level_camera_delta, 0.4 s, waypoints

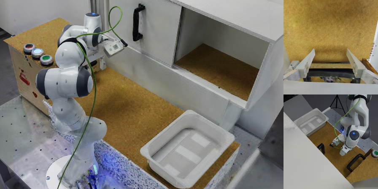R -208 1087 1437, 0 100 0, -66 0 -75, 79. Camera 1284, 3 66 75, 100 -5 0

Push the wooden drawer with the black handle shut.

done
